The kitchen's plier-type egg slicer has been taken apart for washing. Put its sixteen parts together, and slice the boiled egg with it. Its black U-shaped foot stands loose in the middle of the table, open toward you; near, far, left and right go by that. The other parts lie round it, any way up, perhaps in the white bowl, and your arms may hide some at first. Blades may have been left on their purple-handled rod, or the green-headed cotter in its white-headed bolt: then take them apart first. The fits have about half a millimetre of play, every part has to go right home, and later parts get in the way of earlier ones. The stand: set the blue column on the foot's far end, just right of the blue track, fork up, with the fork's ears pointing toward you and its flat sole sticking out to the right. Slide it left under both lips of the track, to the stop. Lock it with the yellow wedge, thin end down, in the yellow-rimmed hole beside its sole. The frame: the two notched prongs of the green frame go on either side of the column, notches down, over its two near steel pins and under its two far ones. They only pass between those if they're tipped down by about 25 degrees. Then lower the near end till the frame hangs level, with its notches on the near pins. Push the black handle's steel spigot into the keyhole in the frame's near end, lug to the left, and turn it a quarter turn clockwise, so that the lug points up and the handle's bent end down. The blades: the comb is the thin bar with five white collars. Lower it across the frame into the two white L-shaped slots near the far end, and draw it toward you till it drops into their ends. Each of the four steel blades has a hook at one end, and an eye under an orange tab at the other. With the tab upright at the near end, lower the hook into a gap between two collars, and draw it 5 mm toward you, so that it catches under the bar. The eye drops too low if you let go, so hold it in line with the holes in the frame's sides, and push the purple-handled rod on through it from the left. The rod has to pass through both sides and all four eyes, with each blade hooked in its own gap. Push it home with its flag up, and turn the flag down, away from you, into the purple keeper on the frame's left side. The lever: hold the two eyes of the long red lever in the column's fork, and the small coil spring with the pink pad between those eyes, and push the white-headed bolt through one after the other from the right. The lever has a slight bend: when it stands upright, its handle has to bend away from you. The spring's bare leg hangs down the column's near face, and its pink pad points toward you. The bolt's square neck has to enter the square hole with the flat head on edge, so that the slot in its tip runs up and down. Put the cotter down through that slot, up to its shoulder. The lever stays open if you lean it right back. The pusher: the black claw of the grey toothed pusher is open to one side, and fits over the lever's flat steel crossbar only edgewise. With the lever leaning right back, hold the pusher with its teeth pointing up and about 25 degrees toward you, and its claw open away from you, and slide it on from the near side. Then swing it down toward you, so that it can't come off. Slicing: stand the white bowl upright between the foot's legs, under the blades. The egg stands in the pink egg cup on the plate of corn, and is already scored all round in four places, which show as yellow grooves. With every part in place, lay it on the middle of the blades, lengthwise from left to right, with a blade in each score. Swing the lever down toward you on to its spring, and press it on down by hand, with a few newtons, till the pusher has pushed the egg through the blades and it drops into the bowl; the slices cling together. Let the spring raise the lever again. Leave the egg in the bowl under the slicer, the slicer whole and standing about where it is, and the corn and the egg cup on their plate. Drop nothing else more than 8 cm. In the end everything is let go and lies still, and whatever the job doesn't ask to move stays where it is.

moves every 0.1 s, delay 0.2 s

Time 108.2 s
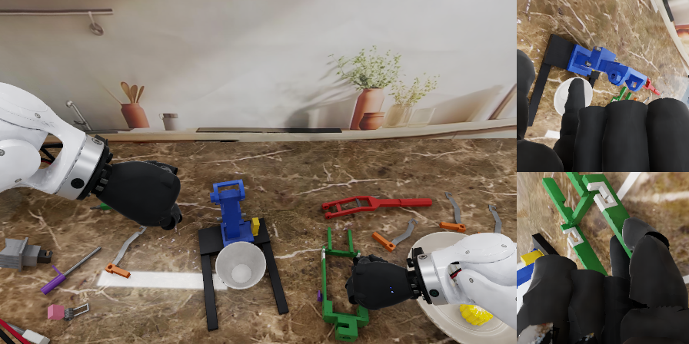C546 R552650316503598520599500485003e608564238 L456599329481591537598520502040e382540251

R501502499 L485507500508512490500
R501502499 L491517500508511491500
R501502499 L503529498506510493500
R501502499 L511535498505508494500
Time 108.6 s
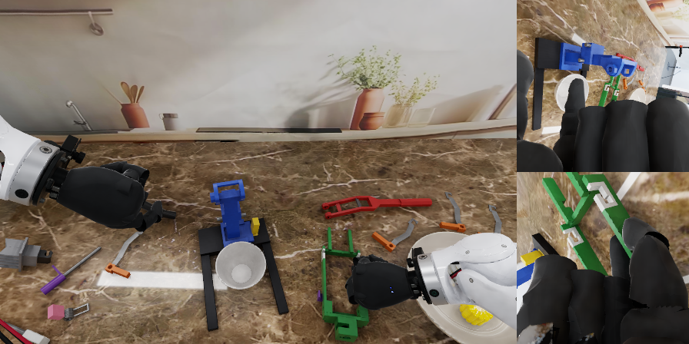C546 R552650316503598520599500485003e608564238 L450599330503587550598507483041e379539247

R501502499 L515535496504507495500
R501502499 L508523497502504498500
R501502499 L507518498502503499500
R501502499 L508517499502502498500
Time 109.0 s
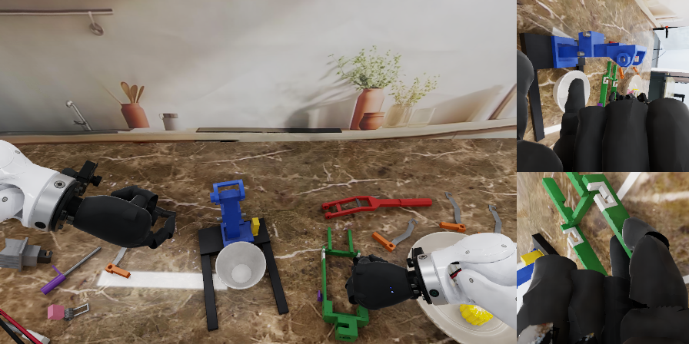C546 R552650316503598520599500485003e608564238 L454610330516582556596500473041e381544249

R501502499 L508519497501502499500
R501502499 L506515498501502499500
R501502499 L505512499
R501502499 L503511498501501500500
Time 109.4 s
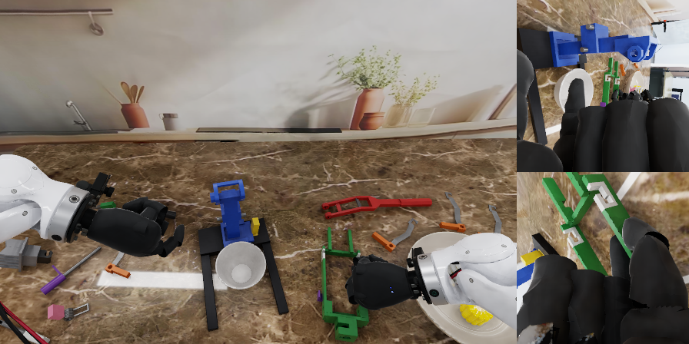C546 R552650316503598520599500485003e608564238 L457616330520579558595499469041e383547251

R501502499 L503509498
R501502499 L504509498500501500500
R501502499 L504509499501502499500
R501502499 L503509498
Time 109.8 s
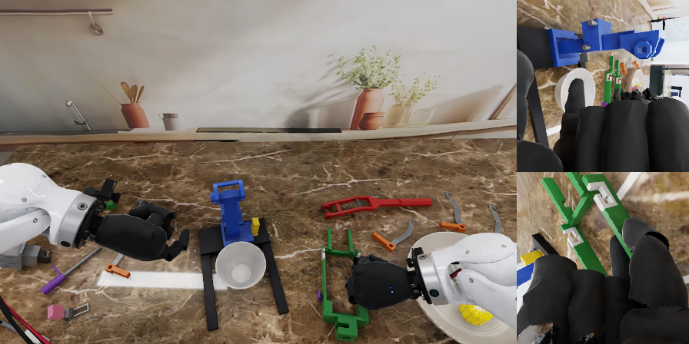C546 R552650316503598520599500485003e608564238 L459619329521578558595499468041e385549252

R501502499 L501507498
R501502499 L500504498
R501502499 L499502499
R501502499 L499502499
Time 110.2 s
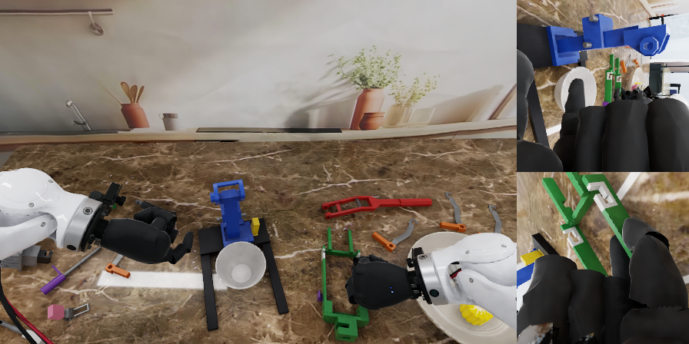C546 R552650316503598520599500485003e608564238 L460621329523578559594498467041e386550252

L499502499
L499502499
L499502499
L500502499
hold
R500490499
R500479500
R498467503
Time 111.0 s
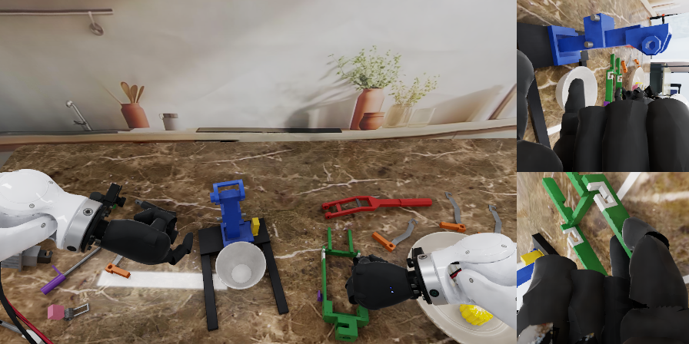C546 R553650316503598519599500485003e609563238 L460621329522578559594498467041e386550252

R497459506
R497454506
R498451505
R497467505
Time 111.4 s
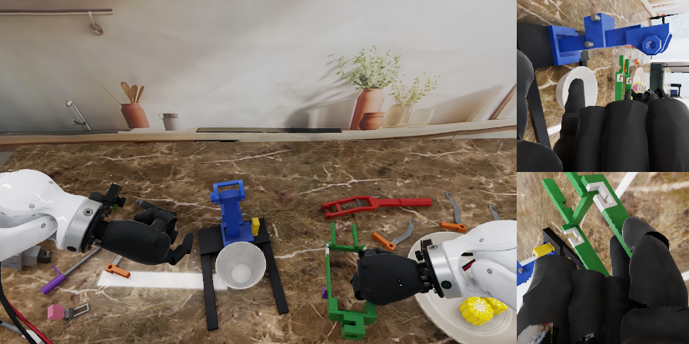C546 R553639315504598517599498485003e612558235 L460621329522578559594498467041e386550252

R497485505
R498495503
R498495503
R498495503
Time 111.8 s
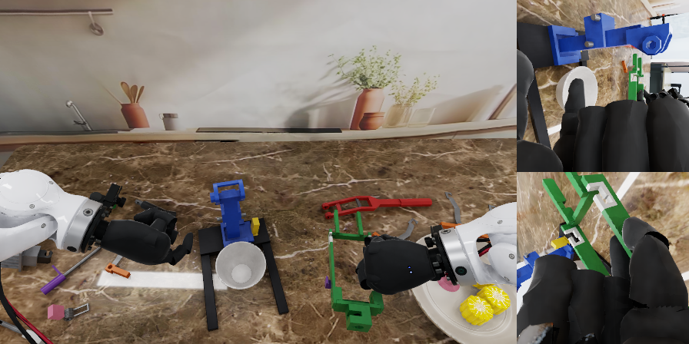C546 R553630316504598518599499485003e615554234 L460621329522578559594498467041e386550252

R498495503
R498495503
R498495503
R499496503
R499498502
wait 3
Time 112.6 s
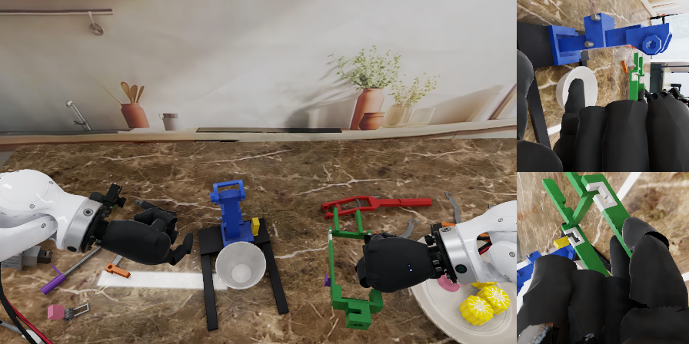C546 R553629316504598519599499485003e615554234 L460621329522578559594498467041e386550252

hold
R495498501500499501500e499501502
R482497501498498504500e496502509
R465494500495496506500e492502518
R450491498493494507500e487501526
R440486497492491508500e483498534
R437483494491489506500e479493539
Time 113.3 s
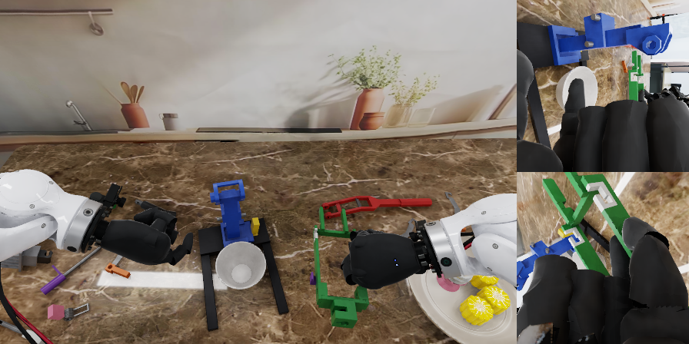C546 R542627316496599514599505488003e612555239 L460621329522578559594498467041e386550252

R438481491491487504500e476486543
R443479490491487501500e473479544
R453480489491487497500e472473542
R465482490493488494500e471467538
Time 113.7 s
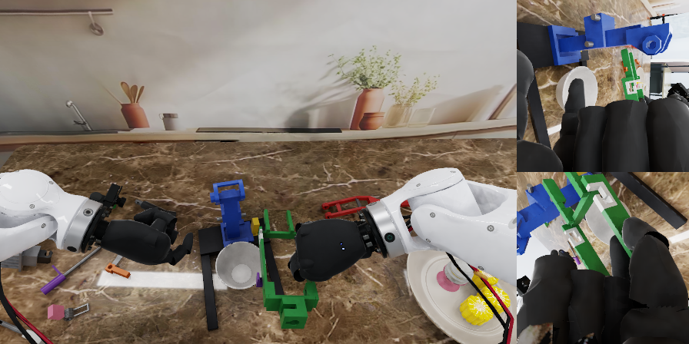C546 R517620313486599499599514502003e604551254 L460621329522578559594498467041e386550252

R476484492494489492500e472464532
R487487495496491490500e474464526
R494489499497494490500e478467519
R500493501498496492500e484474512
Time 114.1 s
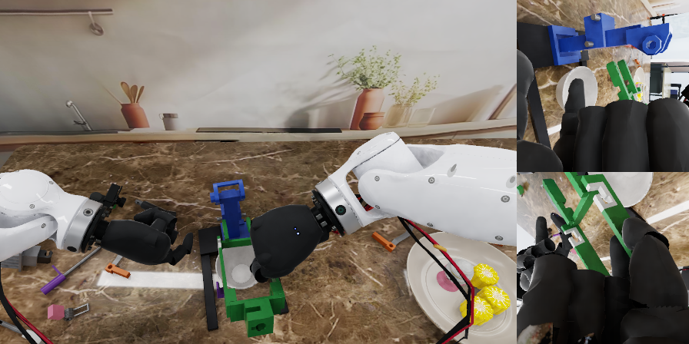C546 R502612309494599486598508516003e593539269 L460621329522578559594498467041e386550252

R502496502499498495500e491484507
R502499501e497493502
hold
hold
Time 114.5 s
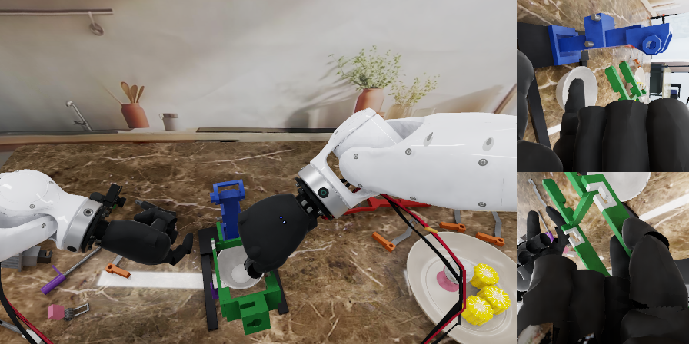C546 R501609309503599483598501521003e587530274 L460621329522578559594498467041e386550252

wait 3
R500503504
R500504507
R499505507
R500504503
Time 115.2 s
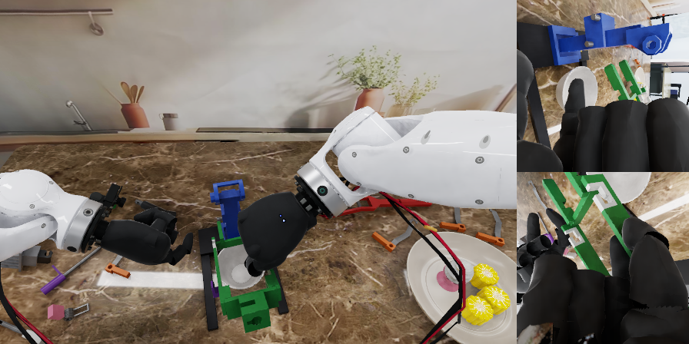C546 R501610310504599483598500521003e586530274 L460621329522578559594498467041e386550252

R499504503
R499504505501500499500
R499505506
R500504505
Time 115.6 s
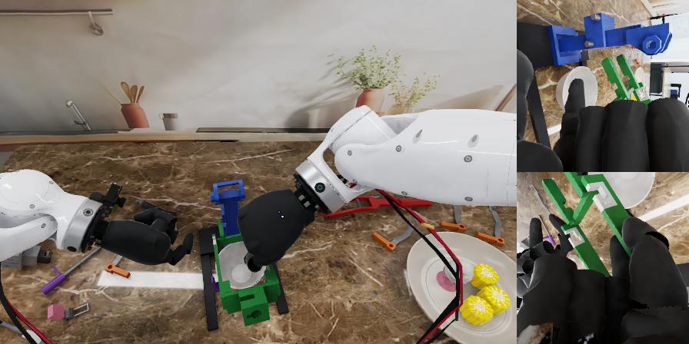C546 R501611312504599484598500521003e584531275 L460621329522578559594498467041e386550252

R500503502
hold
hold
hold
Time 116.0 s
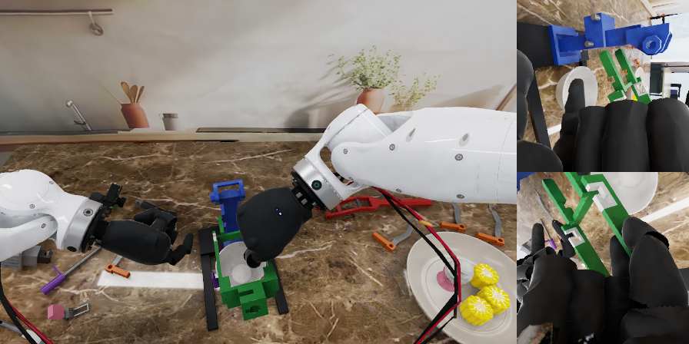C546 R501612314505599484598499520003e583531276 L460621329522578559594498467041e386550252

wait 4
R500501502499501501500
R500501504498502501500
R500501505498503501500
R499501505498503501500
R499500503
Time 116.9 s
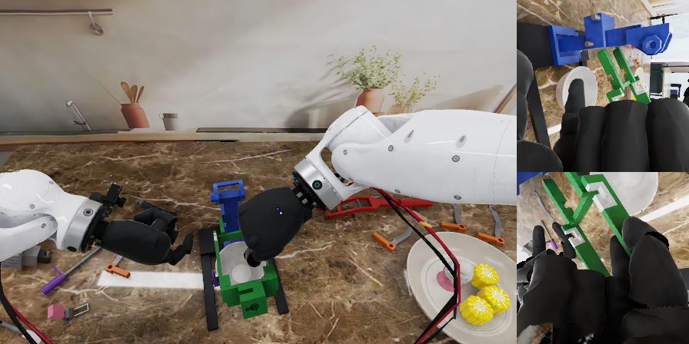C546 R501612314503598483598500519003e582532276 L460622329522578559594498467041e386550252

hold
hold
hold
hold
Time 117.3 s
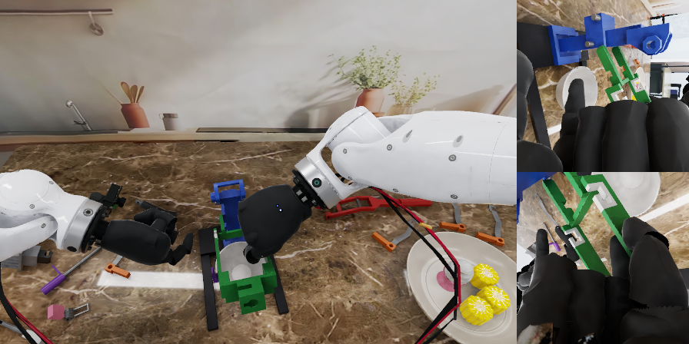C546 R501613315502598481599501517003e582533276 L460622329522578559594498467041e386550252

R499499500
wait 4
R499501503
R498502505
R499503506
R500504506
R500504507
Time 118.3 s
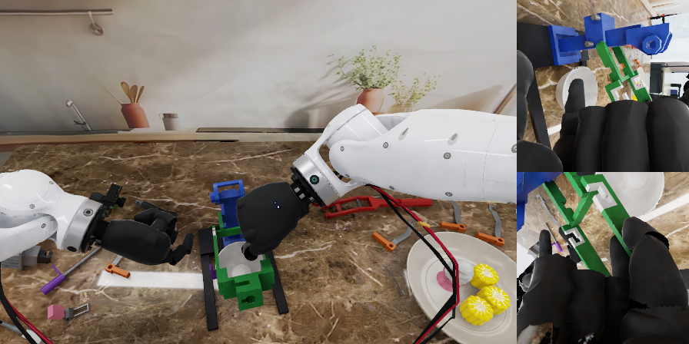C546 R500613317502598481599501517003e580533277 L460622329522578559594498467041e386550252

R499504507
R499504506
R499505506
R500505506
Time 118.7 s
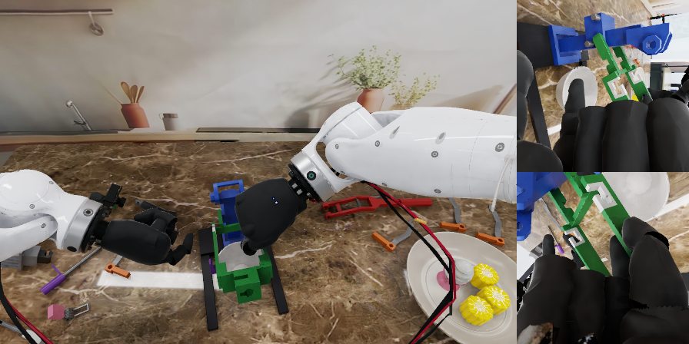C546 R499614319502598481599501517003e578534278 L460622329522578559594498467041e386550252

R500505507
R500503504
R500502502
hold
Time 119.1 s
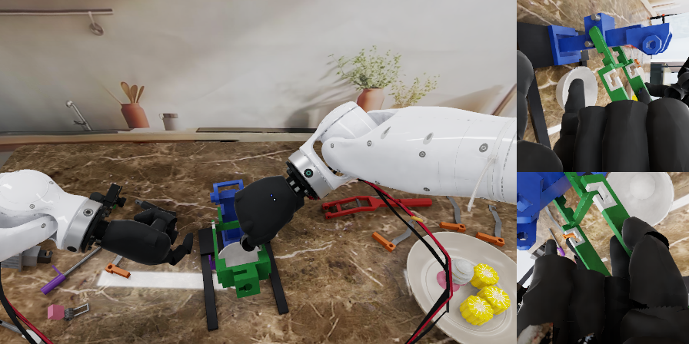C546 R499615322502598481599501517003e575535278 L460622329522578559594498467041e386550252

hold
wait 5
R500502502
R500503505
R500502504
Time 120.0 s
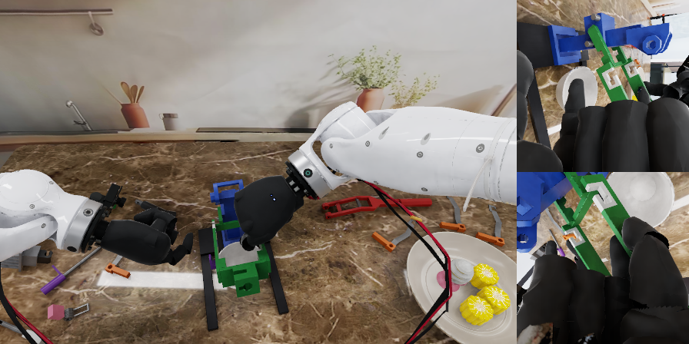C546 R499615322502598481599501517003e574536279 L460622329522578559594498467041e386550252

R499503505500500501500
R499503506
R500503504
R499503505
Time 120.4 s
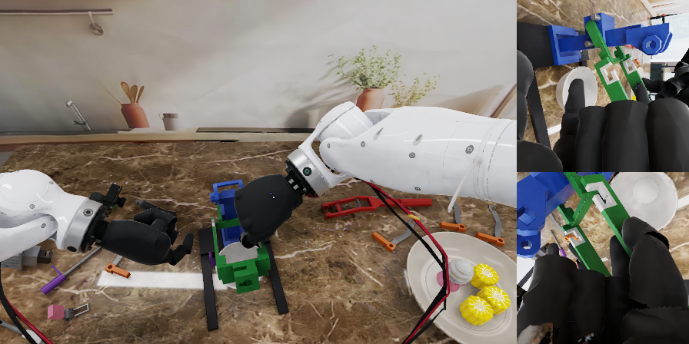C546 R499616324501598481598502517003e572537279 L460622329522578559594498467041e386550252

R499504506
R499503504
R500501502
hold
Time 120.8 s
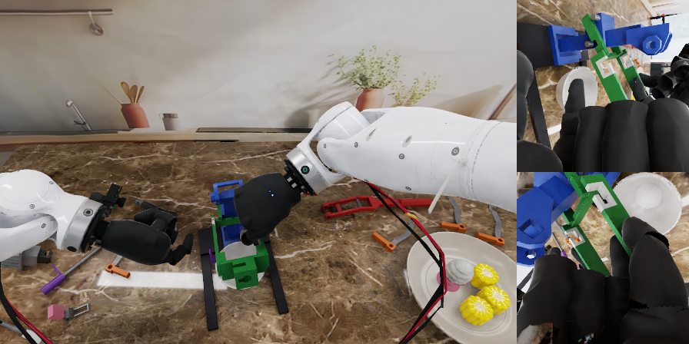C546 R498618326501598481598502517003e570538280 L460622329522578559594498467041e386550252

hold
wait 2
R500502500
R500503501
R500504500
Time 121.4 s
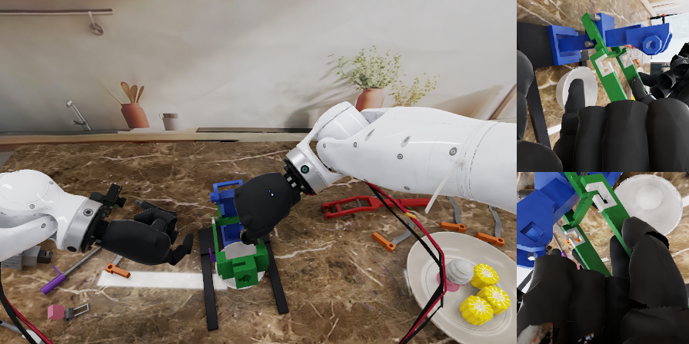C546 R498618326501598481599502517003e569538280 L460622329522578559594498467041e386550252

R501504499
R501505498501500501500
R501505498
R501503498
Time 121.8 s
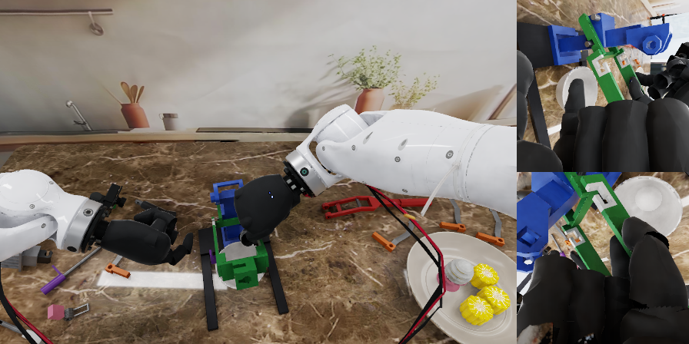C546 R498619326501598482598502517003e569539280 L460622329522578559594498467041e386550252

hold
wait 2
R500504498506501501500
R501509496511501502500
R501509494512500503500
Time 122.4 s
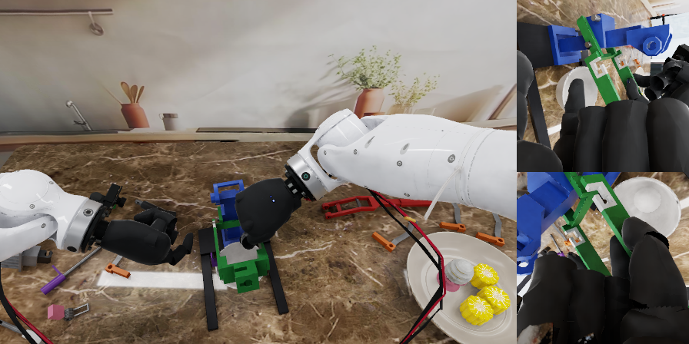C546 R498621326500599484599502517003e571540279 L460622329522578559594498467041e386550252

R501509495513499503500
R500506496507500502500
R500505496506500502500
R499506498509500502500
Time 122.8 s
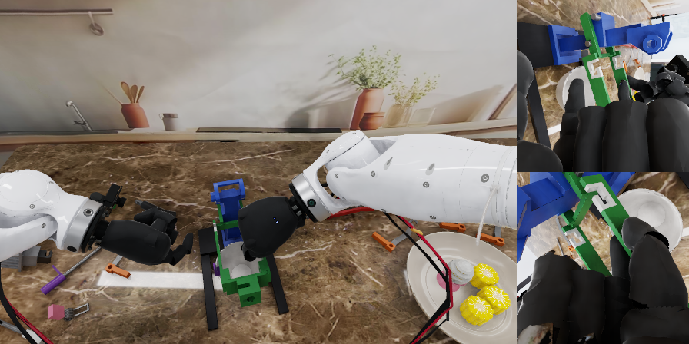C546 R499624325497600501598503517003e578540277 L460622329522578559594498467041e386550252

R500506497508500502500
R500506497507500502500
R500507498508500502500
R500508497508500502500
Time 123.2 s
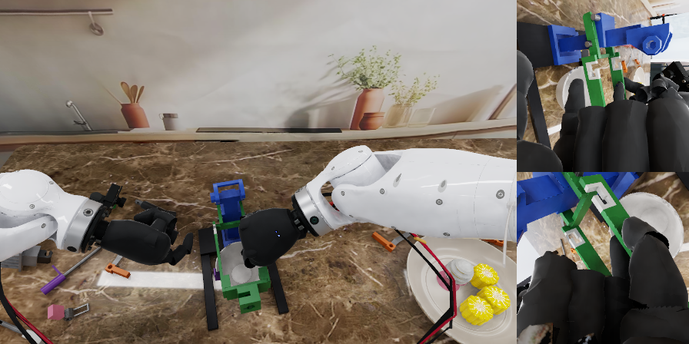C546 R499626324494599513598503517003e582541275 L460622329522578559594498467041e386550252

R500504498504500501500
hold
hold
hold
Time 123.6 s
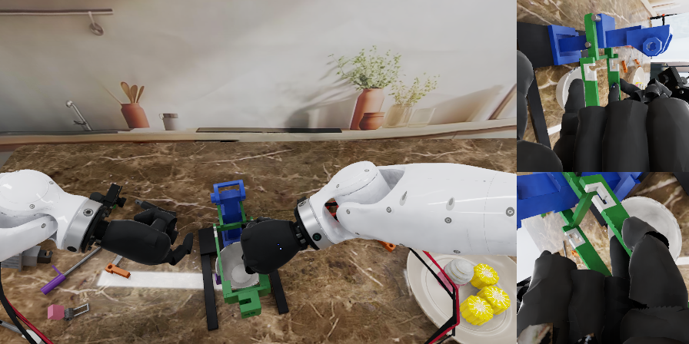C546 R499629324492598521598504518003e584542273 L460622329522578559594498467041e386550252

R500500500500500500514
R500500500500500500509
hold
hold
hold
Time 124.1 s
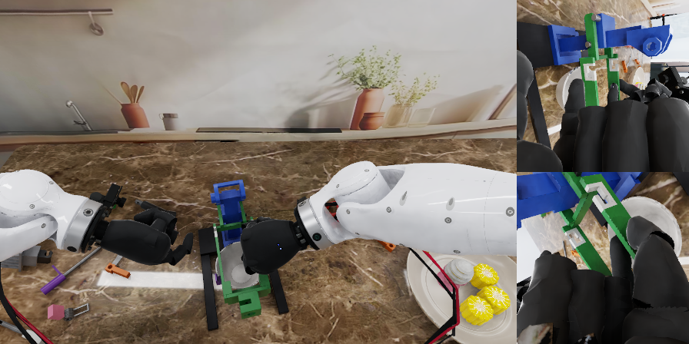C546 R499629324492598521598504518008e585542273 L460622329522578559594498467041e386550252

hold
R500493501500500500510
R501486503500500500510
R502470502500500500505
R502458498
R500470499
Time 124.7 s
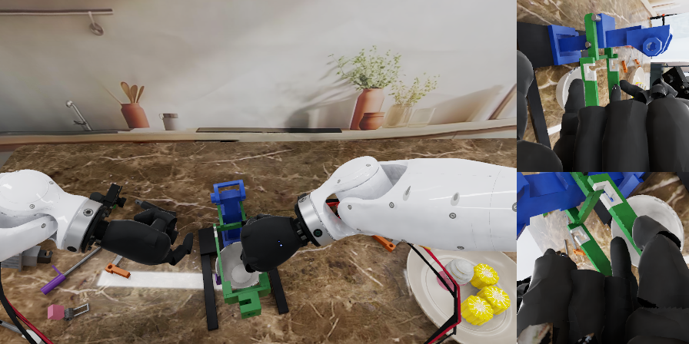C546 R499625324493598520598504518014e586540273 L460622329522578559594498467041e386550252

R500489501
hold
hold
hold
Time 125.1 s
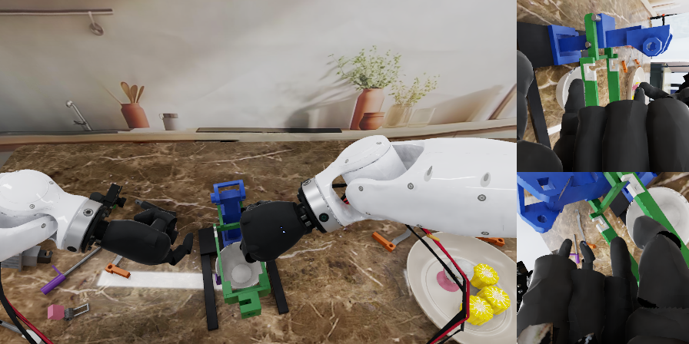C546 R499616323492598520598504518014e589535272 L460622329522578559594498467041e386551252

L495504507498493499500
L489507514496485499500
L486510516496482499500
L486509516496483498500
L487509515496483498496
L486509516496482498500
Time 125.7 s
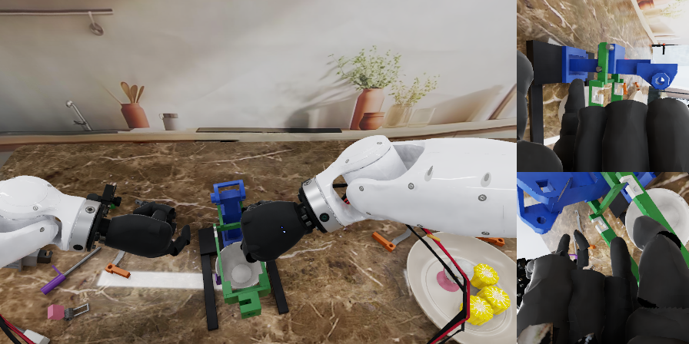C546 R499616323492598520598504518014e589535272 L457624334512580558599495486041e386552251

L487509515496482498500
L486509516496483498500
L487509516496483498500
L486509517496482499500
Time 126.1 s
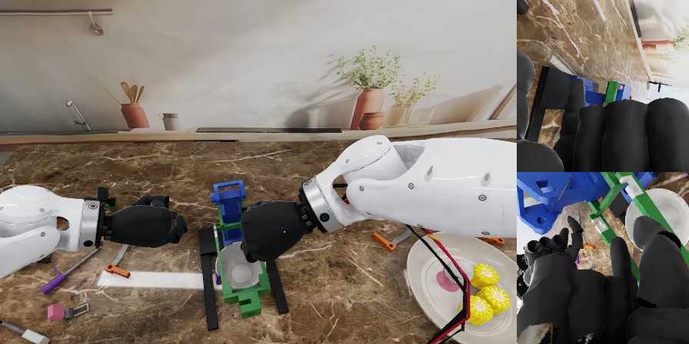C546 R499616323492598520598504518014e589535272 L451628341500583555599492512040e386554250

L487509516496483498500
L487509516496483498500
L486509517496482498496
L487508517496482498500
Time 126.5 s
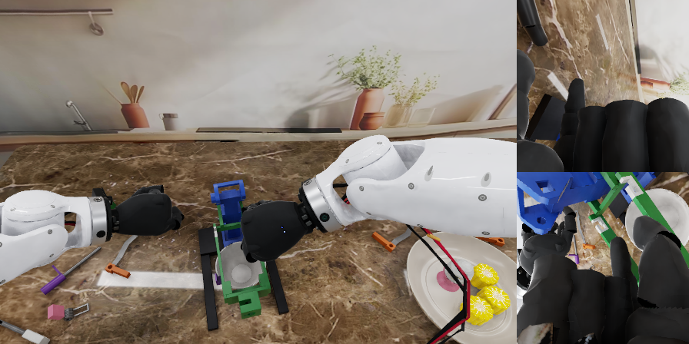C546 R499616323492598520598504518014e589535272 L446632348489587549592491537040e388557251

L487509517496483498500
L487509516496483498500
L487508515496484499500
L489506513497486499500
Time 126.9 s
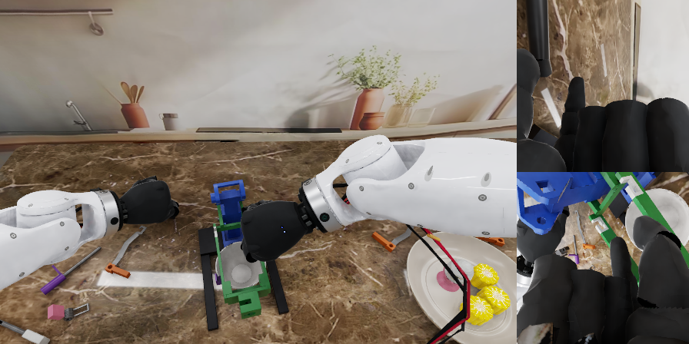C546 R499616323492598520598504518014e589535272 L441635355480590539580491560036e391560252

L491505511498489499500
L495503506498494499500
L495503505498495499500
L494502506499494499500
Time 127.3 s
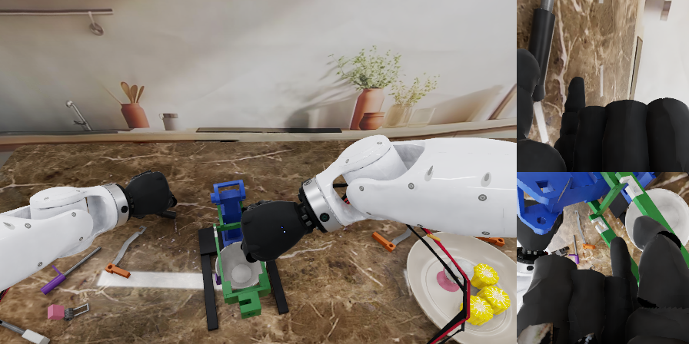C546 R499616323492598520598504518014e589535272 L437638359475592532568493573036e394562254

L495502507499494499500
L495503506499494500500
L495503506499494500500
L495503506499494499500
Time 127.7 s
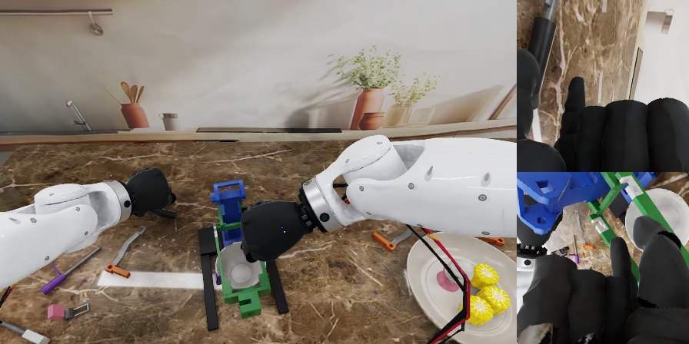C546 R499616323493598520598504518014e589535272 L436639361474592528562494578036e396563255

L496501504499496499500
L497500501
hold
hold
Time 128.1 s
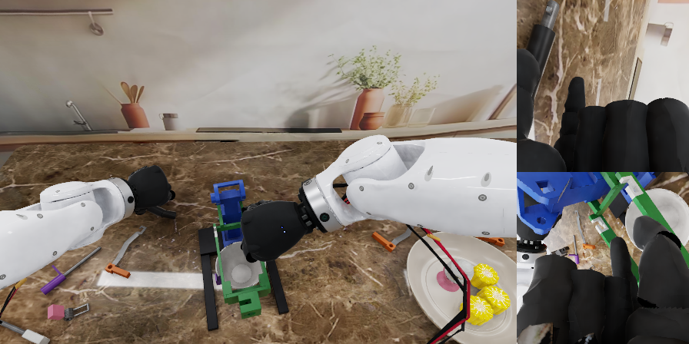C546 R499616323493598520598504518014e589535272 L435640363473593525557495582036e398564256

L497506500500496500500
L496511499500494501500
L498512498499495501500
L498509499499497500500
L498508501
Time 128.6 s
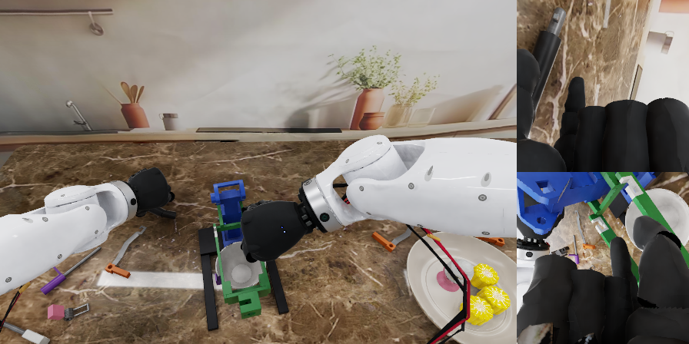C546 R499616323493598520598504518014e589535272 L434642363471593523553495585036e399565256

L498508501
L498508501
L498508501
L499507500
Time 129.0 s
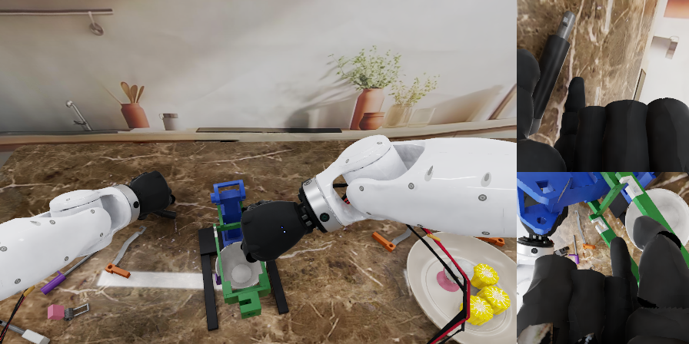C546 R499616323493598520598504518014e589535272 L433645363471593522551495586036e401567257

L499504499
L499502499
hold
hold
